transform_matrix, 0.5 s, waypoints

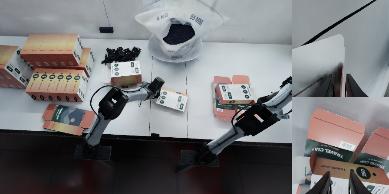R 259 -617 177, 13 6 -99, -32 95 1, 22. L 455 -61 24, 67 -24 -71, 68 -19 71, 16. Camera -171 -16 987, 49 3 -87, 5 -100 -1
right matrix: -0.941 -0.316 0.125 0.259 -0.311 0.949 0.057 -0.617 -0.137 0.015 -0.990 0.177; gripper: 0.022
left matrix: 0.300 0.683 0.666 0.455 0.953 -0.187 -0.238 -0.061 -0.038 0.706 -0.707 0.024; gripper: 0.016

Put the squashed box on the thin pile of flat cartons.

right matrix: -0.940 -0.316 0.125 0.259 -0.311 0.949 0.057 -0.617 -0.137 0.015 -0.991 0.177
left matrix: 0.302 0.687 0.661 0.454 0.952 -0.190 -0.238 -0.062 -0.039 0.701 -0.712 0.023; gripper: 0.005
